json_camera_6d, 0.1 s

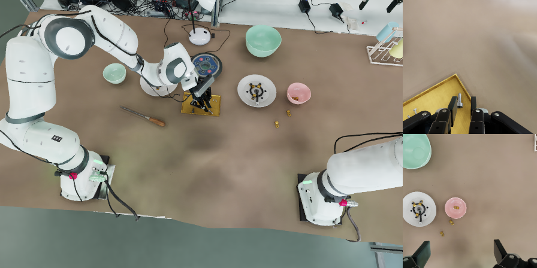R 589 -424 776, -2 42 91, 99 12 -3, 88. L 30 -132 1149, 43 68 59, -62 70 -34, 22. Camera 1044, 1 -40 -92
{"right": {"position": [0.589, -0.424, 0.776], "rotation": [0.125, -0.899, 0.419, 0.992, 0.121, -0.035], "gripper": 0.088}, "left": {"position": [0.030, -0.132, 1.149], "rotation": [0.651, 0.220, -0.726, -0.622, 0.703, -0.345], "gripper": 0.022}}

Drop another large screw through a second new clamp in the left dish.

{"right": {"position": [0.589, -0.424, 0.776], "rotation": [0.125, -0.899, 0.419, 0.992, 0.121, -0.035], "gripper": 0.088}, "left": {"position": [0.042, -0.133, 1.152], "rotation": [0.620, 0.173, -0.766, -0.604, 0.728, -0.325], "gripper": 0.022}}
